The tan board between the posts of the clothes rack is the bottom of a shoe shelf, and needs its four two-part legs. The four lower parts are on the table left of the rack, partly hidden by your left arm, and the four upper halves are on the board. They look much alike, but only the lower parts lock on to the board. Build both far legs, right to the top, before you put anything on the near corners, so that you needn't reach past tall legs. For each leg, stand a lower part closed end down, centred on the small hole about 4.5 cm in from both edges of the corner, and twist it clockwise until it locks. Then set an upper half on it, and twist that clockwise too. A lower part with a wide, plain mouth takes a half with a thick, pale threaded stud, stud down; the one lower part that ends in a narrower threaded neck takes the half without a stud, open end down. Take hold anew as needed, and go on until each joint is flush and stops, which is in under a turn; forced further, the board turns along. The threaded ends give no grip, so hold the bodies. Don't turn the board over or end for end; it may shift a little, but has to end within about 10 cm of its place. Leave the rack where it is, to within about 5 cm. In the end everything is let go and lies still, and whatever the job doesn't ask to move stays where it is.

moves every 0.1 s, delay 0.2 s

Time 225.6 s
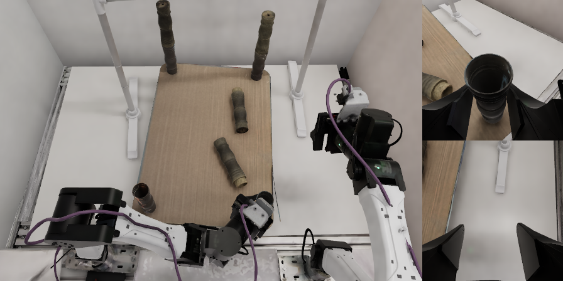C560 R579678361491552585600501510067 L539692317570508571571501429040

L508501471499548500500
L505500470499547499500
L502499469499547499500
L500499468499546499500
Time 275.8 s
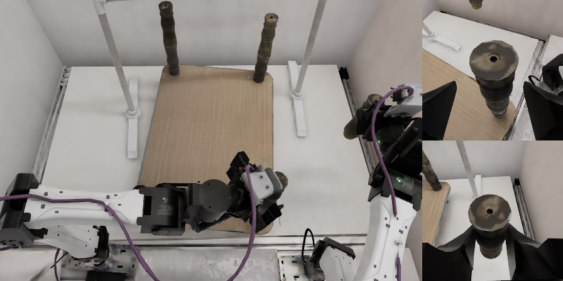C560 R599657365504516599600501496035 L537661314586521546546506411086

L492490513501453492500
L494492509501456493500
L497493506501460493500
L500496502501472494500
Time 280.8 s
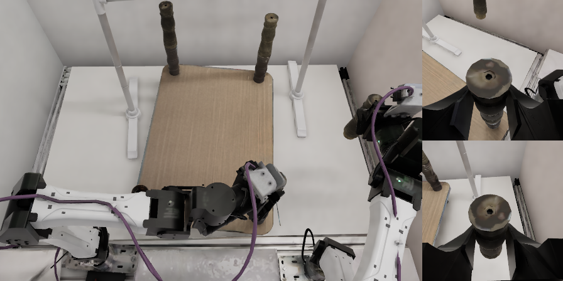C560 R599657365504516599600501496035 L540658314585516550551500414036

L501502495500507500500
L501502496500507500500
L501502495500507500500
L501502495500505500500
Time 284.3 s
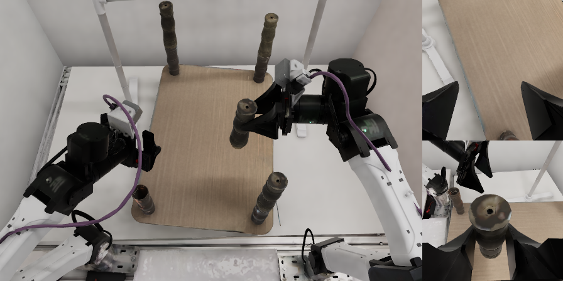C560 R515637342401514507507497600035 L460673351542544579590492457080

R439498464499465500490 L447499540502487508500
R438500462499465500490 L453493536504488507500
R436504463499466500490 L465483529508492506500
R435507464499467500490 L474477526510494506500
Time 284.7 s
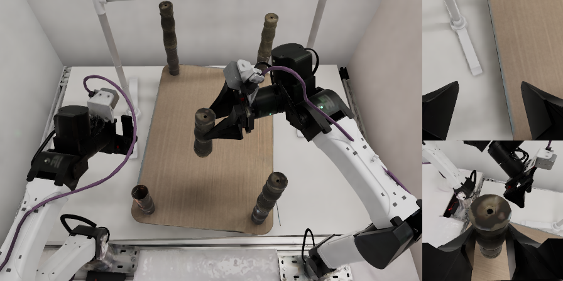C560 R494636334404514474474496596035 L442683361525556579597493475080

R442510468497476499490 L483472522511496506500
R449511471495483497490 L488470519512497505500
R459511472494491496490 L490469517512497505500
R461503476495495497490 L490470516512497505500
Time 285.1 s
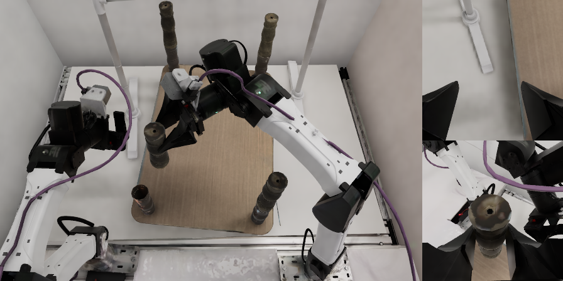C560 R471640327416515448447494585035 L436686364520560578598493480080

R472501481496498498490 L489471516512497505500
R481501487496499499490 L489471516512497505500
R492504494496499498490 L490474514511497505500
R497508497496499497490 L492483510508497504500
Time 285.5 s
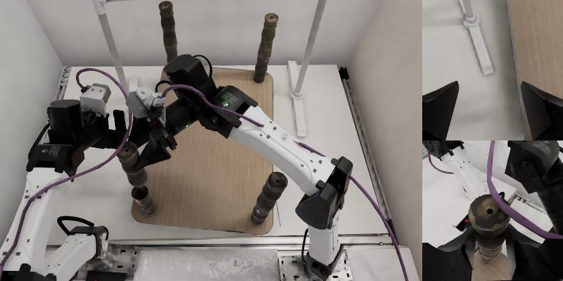C560 R460643319420515442441498581035 L436685365521559578598494479080

R500510497495499496490 L494493505504498502500
R500511497495499495490 L496499501
R501509497495499495490 L498501499
R501506496496499496490 L500502498
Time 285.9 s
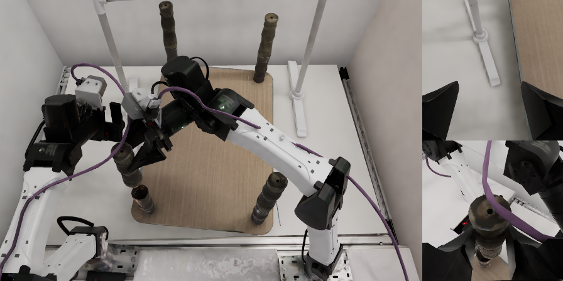C560 R458643319420514442441496581035 L434678369517551584598499480080

R501506496496499496490 L501502498
R501506496496499496490 L501502498
R501506496496499496490 L501502498
R501506497496499496490 L501502498
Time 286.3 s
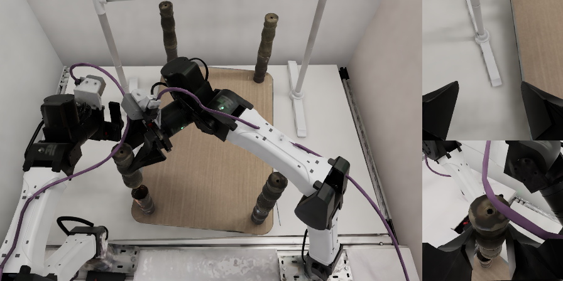C560 R458644319420514442441497581035 L434678369517551585598500481080

R501505497497499497490 L501502498
R501503497 L501503498
R501500497 L500503499
R501498498 L500503499
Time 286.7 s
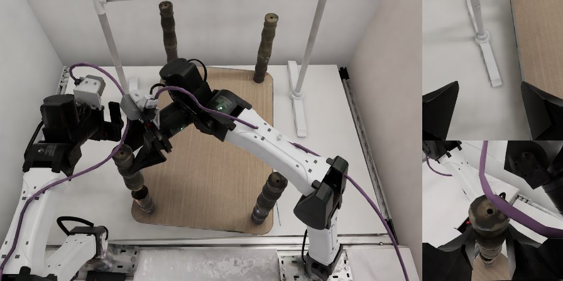C560 R458645319420515442441501581035 L434677369517550585598500481080

R501498499 L500503499
R501498499 L500503499
R501498499 L500503499
R501498500 L500503499
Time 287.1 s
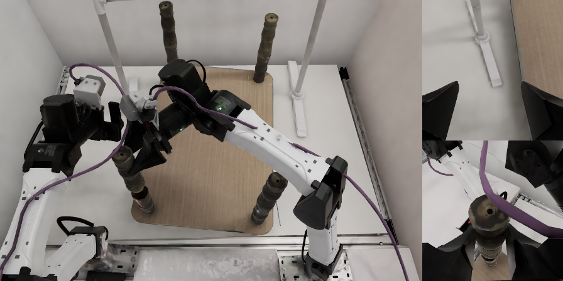C560 R458646318420515442441503581035 L434677369517550585598500481080

R501498500 L500503499
R501498500 L501503499
R501498500 L501503499
L501503499
L501503499
L501502499
L501502500
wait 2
R523487491507501501490
R545476482514501501490
R558482478515501496490
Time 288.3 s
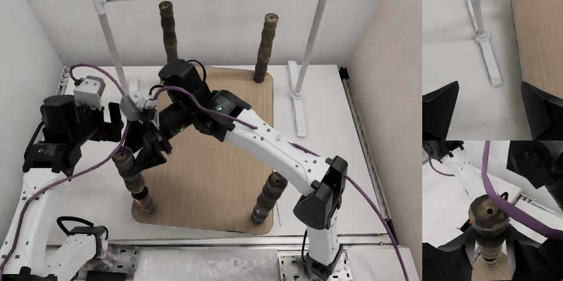C560 R458645318421515441441503580035 L434678368517551584598500481080

R563489477514501492490
R554504485510502489490
R542519494505503485490
R528524499502503486490
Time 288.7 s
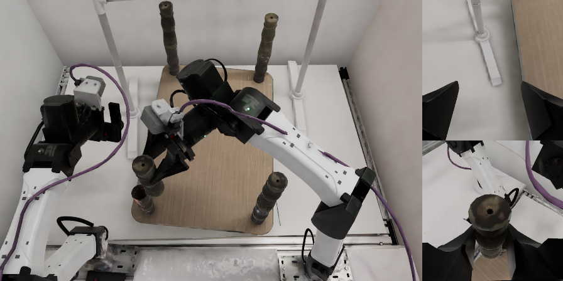C560 R472640310422522441439495579035 L434678368517551584598499481080

R520522501501502488490
R514513501501502492490
R510509502501502495490
R507505503501502496490
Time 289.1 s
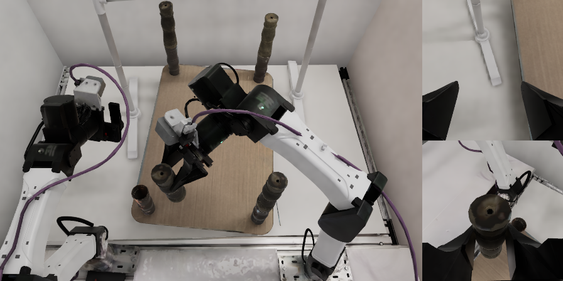C560 R479644308425531442439501579035 L434678368517551584598499481080

R505504504502502497490
R505503504502502498490
R504502505502502498490
R503501504
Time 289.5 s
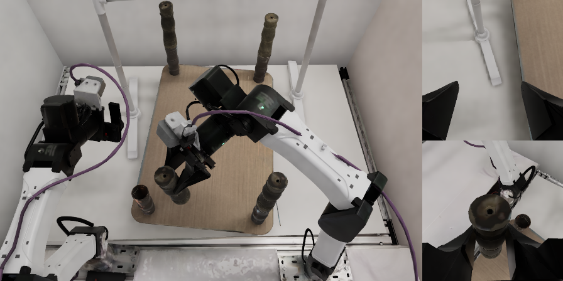C560 R481645308426533442439503579035 L434678368517551584598499481080

R502500503
R501498501
R500497500
R499496500
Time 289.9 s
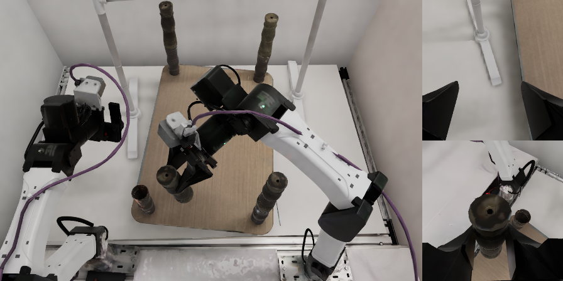C560 R482647309426536443440503580035 L434678368517551584598499481080

R499497500
hold
hold
hold
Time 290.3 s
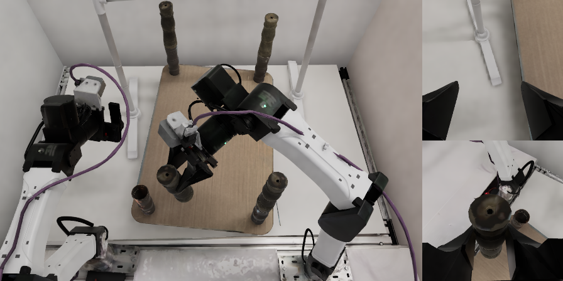C560 R482646309425536444441502580035 L434678368517551584598499481080

hold
R477492507498499507490
R455483513496499514490
R439483518493498516490
R432489517489497514490
R441491510489496511490
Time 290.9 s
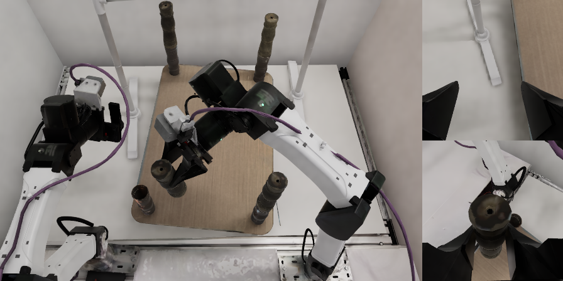C560 R477643312422531445442498581035 L434678368517551584598499481080

R452490503490496510490
R469494498493496507490
R481499496495496505490
R489503495496496503490
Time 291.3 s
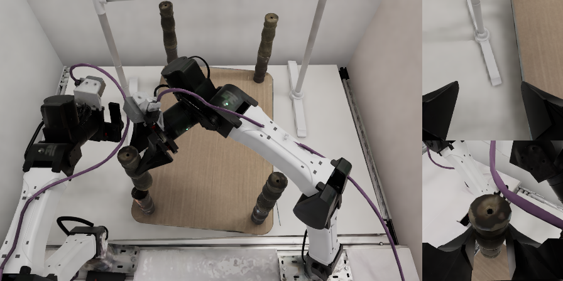C560 R461645318420521444442501582035 L434678368517551584598499481080

R492508494496497500490
R493511494496497499490
R495511494497497498490
R495510494497497498490
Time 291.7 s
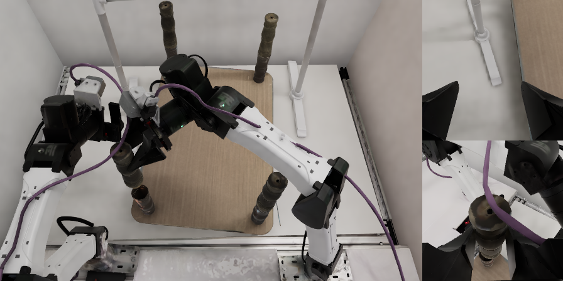C560 R458642318419515443442499581035 L434678368517551584598499481080

R495510493497497498490
R496510494497497498490
R496509496498498498490
R498506499
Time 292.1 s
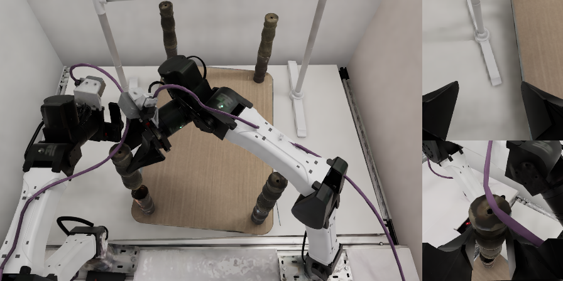C560 R457643317420515441441500581035 L434678368517551584598499481080

R499502501
hold
R501497500
R501497500
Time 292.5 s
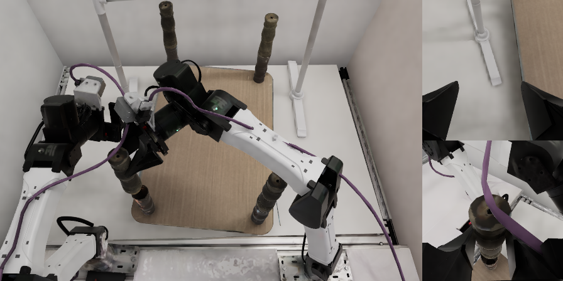C560 R456645317421515440440502580035 L434678368517551584598499481080

R501497500
R501498500
R501498500
R501498500
R501497500
R501497500
R501497500
R501497500
R500498500
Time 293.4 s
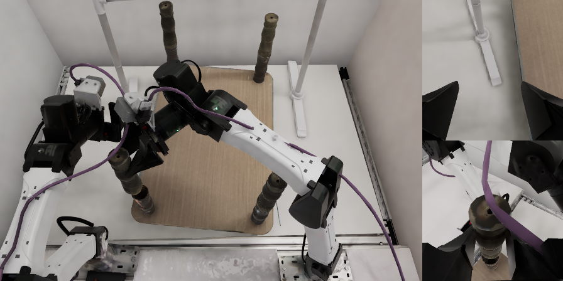C560 R456645317422516440440503580035 L434678368517551584598499481080

R500498500
R504502501500500502504 L484500498500494500500
R507505502 L467500496499488500500
R507511502 L453500494499483500500
R506512499 L447500492500481500500
R505510500502500503500 L451500490500482500500
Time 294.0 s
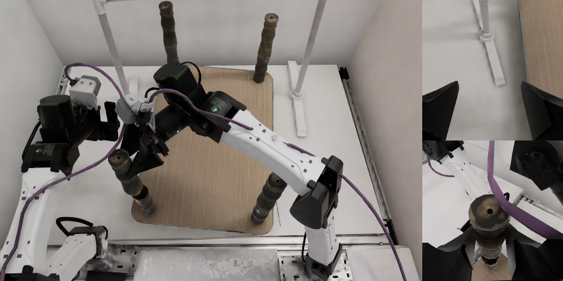C560 R456647316422516439439504579035 L429678369511551585599499488080

R505509501503501504500 L453500490500483500500
R505509501503501504500 L461501491499485500500
R505511501502501503500 L466501492499487500500
R502511504502503501500 L477501494499491500500
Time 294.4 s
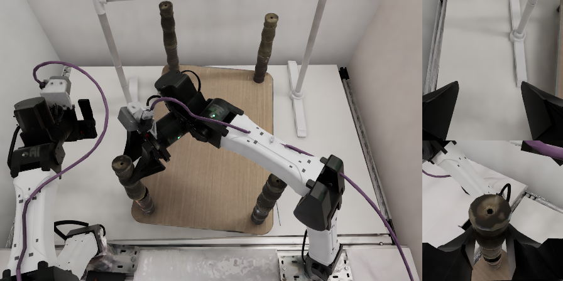C560 R457652316422516439439505579035 L414678367495551586600500507080

R499512508501505500500 L482501496499494499500
R498511512500517499500 L490501497499496499500
R497511516500529499500 L494500498
R498511517499537498500 L498498499
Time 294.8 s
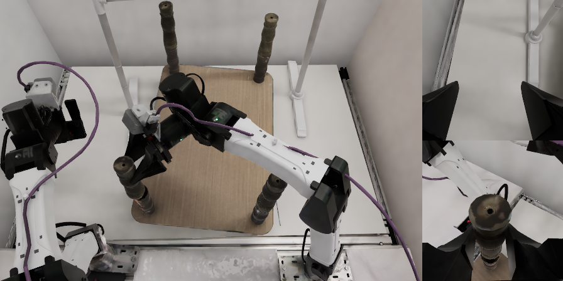C560 R457652316421514440439499580036 L405678366485551584598500518080

R497504518499541499500 L498498499
R497504519499542499500 L498498499
R499505520498543500500 L498498499
R501504521498544500500 L499498499
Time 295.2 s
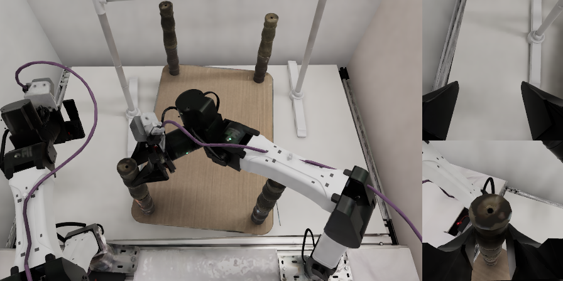C560 R458655317410516459458499591036 L404679365484552584598500519080

R504504521498544501500 L499498499
R505505521498545500500 L499498499
R508506521498545501500 L499498499
R510506521498545501500 L500498499
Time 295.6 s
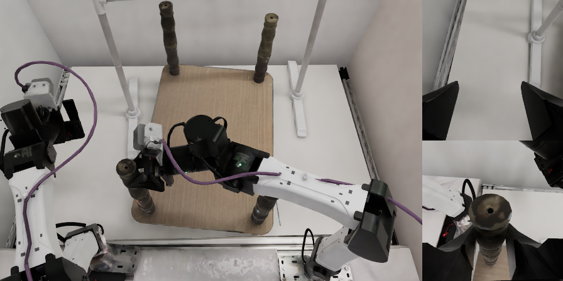C560 R457655317402516491491499600036 L404679365484552584598499519080

R512507520499544501500 L501498499
R513507520499544501500 L501498500
R515507518499544501500
R515507517498544501500
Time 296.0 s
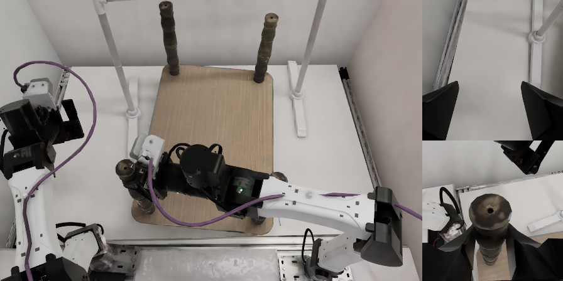C560 R457656318405516528528497596036 L404678365483552584598499520080

R515507516499543501500
R513506516499543501500
R514506515500543501500
R515507513500543501500
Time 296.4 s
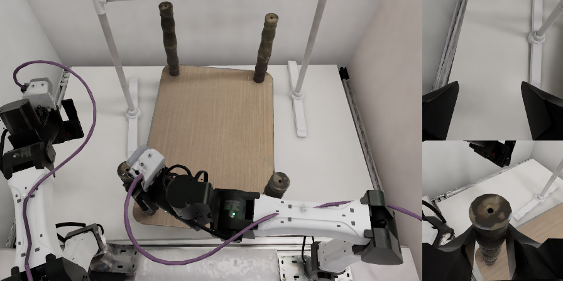C560 R459656317417516554554497584036 L404678365483552584598499520080

R515507511500543500500
R515506510500541500500
R513504508501538500500
R514504506501532501500
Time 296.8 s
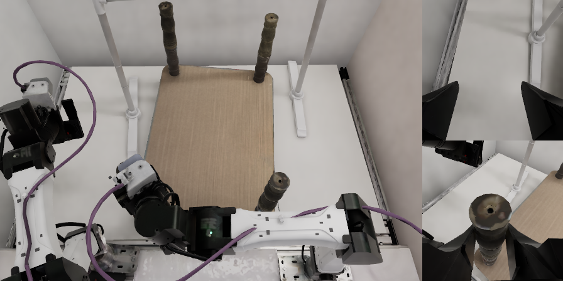C560 R458656318443516580581496558036 L404678365483552584598499520080

R513503505501528502500
R510501503501523503500
R505499501501520504500
R505500500502515503500
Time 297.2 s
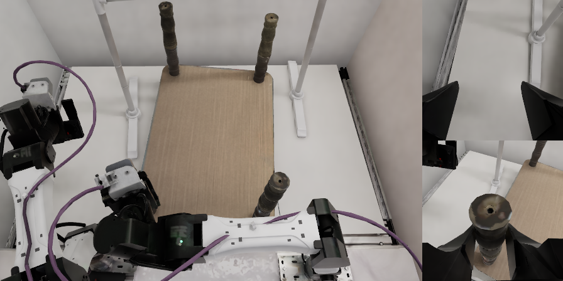C560 R458656318463517592592495538035 L404678365483552584598499520080

R507499500502510504500
R509499499503507503500
R508499499503505503500
R507498498503504502500
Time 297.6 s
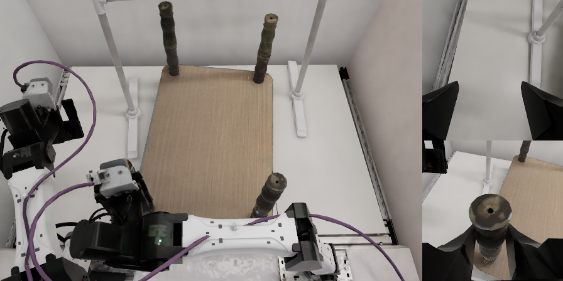C560 R458656319476517595597496525036 L404678365483552584598499520080

R506498498503504501500
R506498499503504501500
R505499500502503500500
R503499500
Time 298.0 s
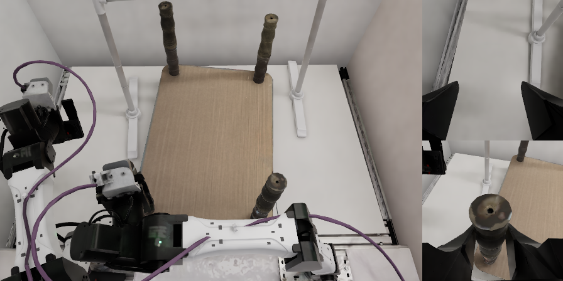C560 R458656319477516596597498524036 L404678365483552584598499520080

R503499501
R502499501
R501499502
R501499502
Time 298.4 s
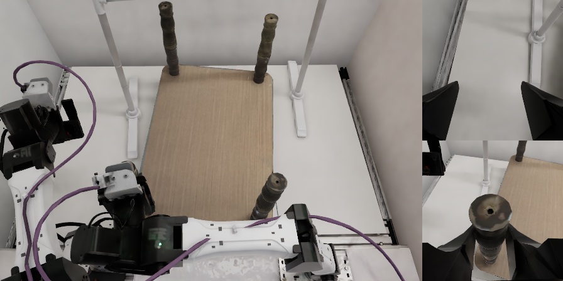C560 R459656318478516596597499522035 L404678365483552584598499520080

R501499502
R501499502
R501499502
R501499502
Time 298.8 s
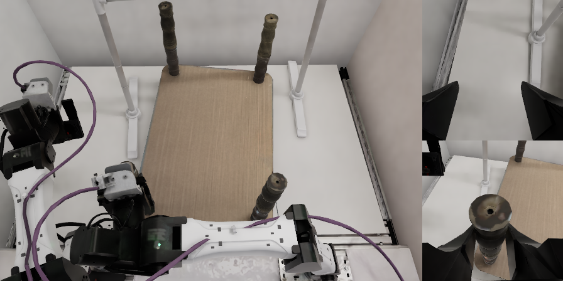C560 R459656318478515596598499522035 L404678365483552584598499520080

R501499502
R501499502
R501499502501500500540
R501499501501500500540
R500500501500500500540
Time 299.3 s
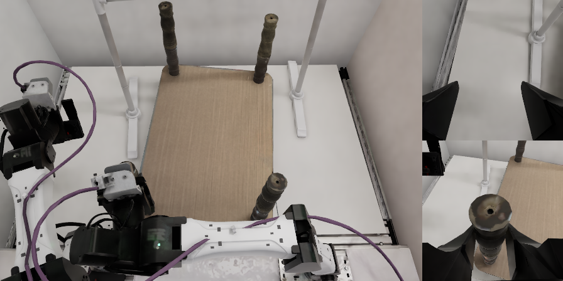C560 R459656318479515597598498522039 L404678365483552584598499520080

R499502500499499501514
R499503499498499501510
R499503499
R499503499
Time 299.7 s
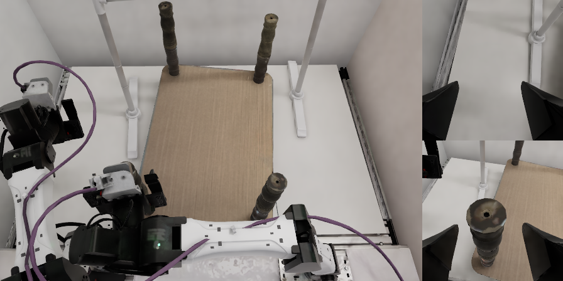C560 R459655319480513597598496521083 L404678365483552584598499520080

R499503499
R499503499
R493501497498491502500
R488499496498484503500
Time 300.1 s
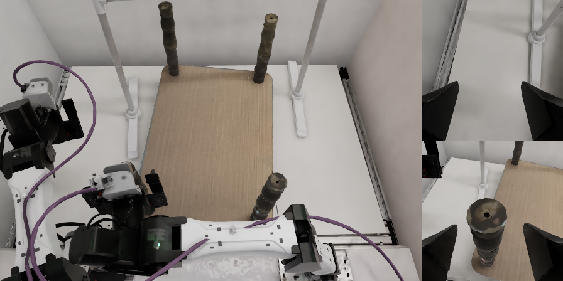C560 R460655319480513597598497521086 L404678365483552584598499520080

R486497495498478503500
R483484494499474506500
R481479494499468508500
R481481494501462506500
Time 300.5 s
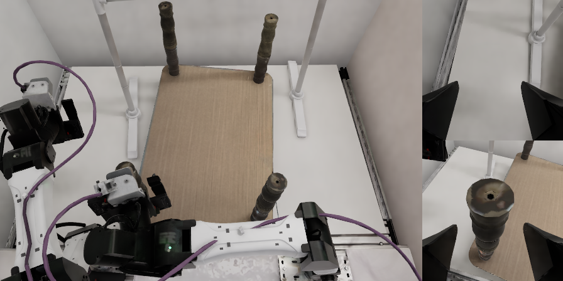C560 R459661317468518593594494533086 L404678365483552584598499520080

R481485494501458505500
R481485492502456505500
R482485489502455506500
R483485486502454506500
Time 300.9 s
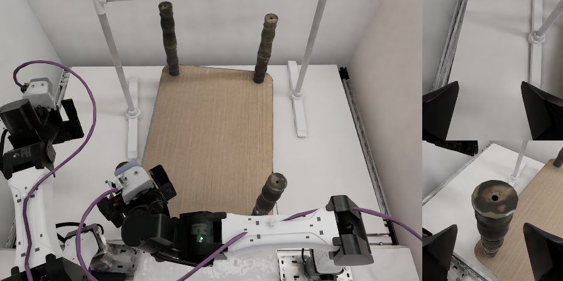C560 R458661316441520578580497560086 L404678365483552584598499520080

R484486485502454506500
R486485483503453506500
R488485482503453507500
R491486480503453507500
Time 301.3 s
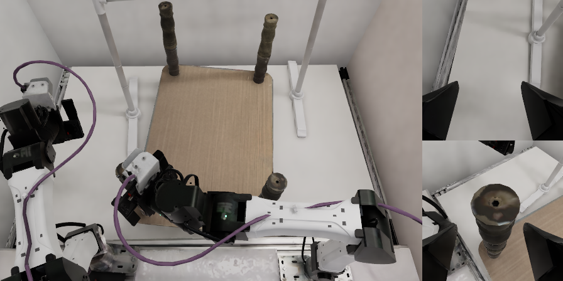C560 R457661316419522555556500583086 L404678365483552584598499520080

R494484479503453507500
R497484478503453507500
R499484478504453508500
R499484480504453508500
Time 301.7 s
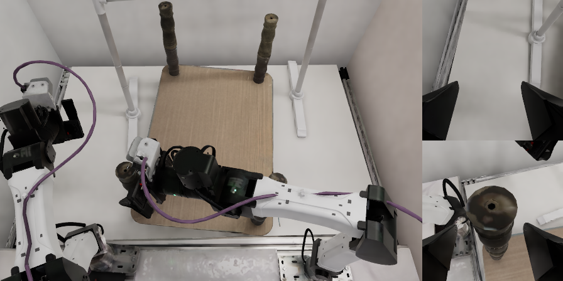C560 R456662316404522517518505598086 L404678365483552584598499520080

R498485482504453507500
R499488484503453506500
R502490485502454506500
R505493486502455506500
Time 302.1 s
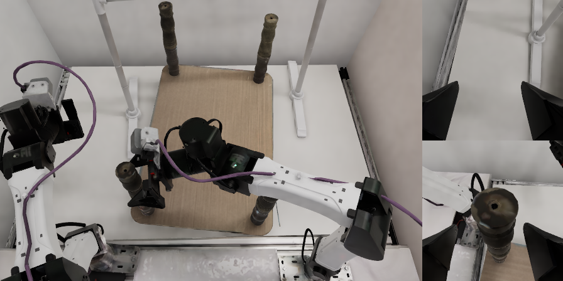C560 R457660314404519480481507598086 L404678365483552584598499520080

R505494489502459505500
R504495493502463505500
R502496496502474505500
R502500498501485504500
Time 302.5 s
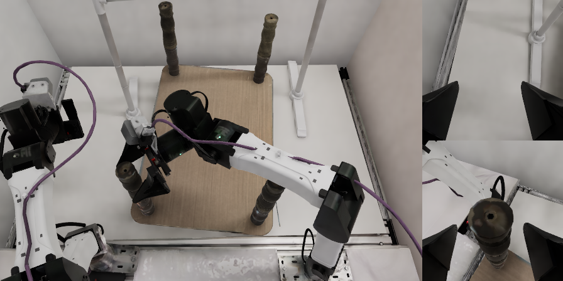C560 R456658314415517451451506587086 L404678365483552584598499520080

R505503497500492502478
R503500498500494503478
R502498499501495504484
R501497500501495504500
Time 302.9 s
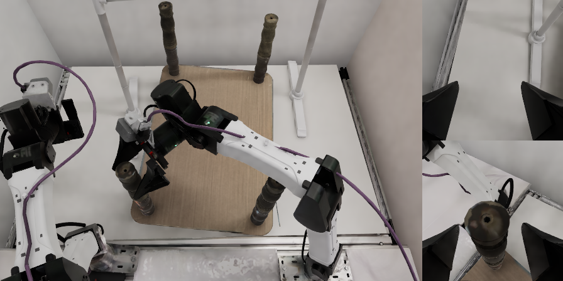C560 R455658314424517437437505578073 L404678365483552584598499520080

R500496501501496505500
R500496501501496505500
R499496502501497504500
R498497502501497504500
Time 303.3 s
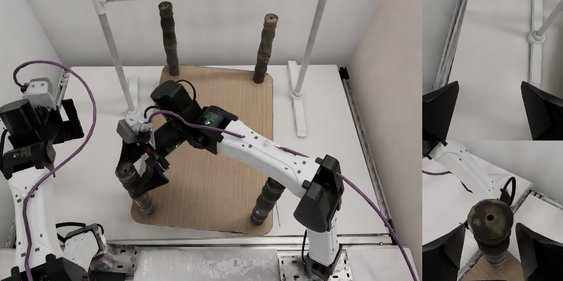C560 R456658313425517437436505577065 L404678365483552584598499520080

R498498502501498503500
hold
hold
hold
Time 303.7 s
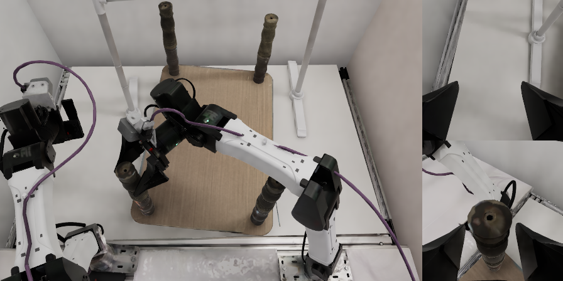C560 R456657313426515434434503575065 L404678365483552584598499520080

hold
hold
hold
R500500500500501499494
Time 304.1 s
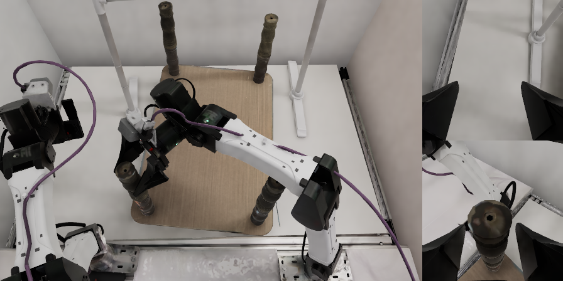C560 R456657313426515434433502575065 L404678365483552584598499520080

R500500500500501499494
R500500500500501499488
R500500500500501499488
R500500500500501499488
R500500500500501499488
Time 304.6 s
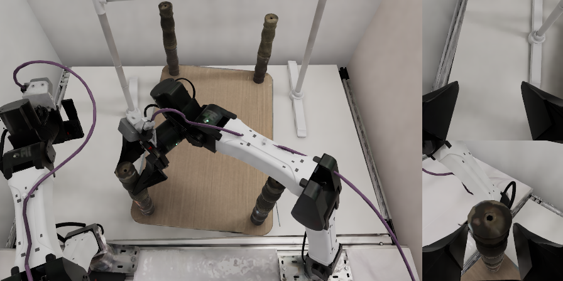C560 R456657313426514434433502575054 L404678365483552584598499520080

R500500500500501499488
R500500500500501500488
R500500500500501500488
R500500500500500500488
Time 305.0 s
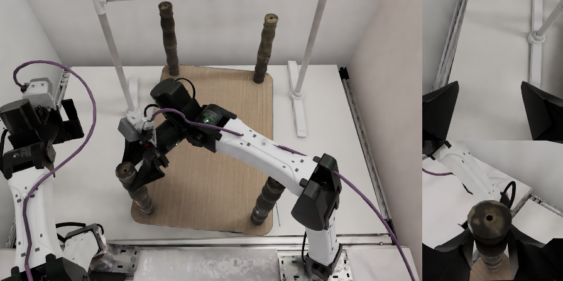C560 R456657313426515434434502575038 L404678365483552584598499520080

R501500499499500499488
R501500499499500499494
R501500499499500499494
R497499506500511500494
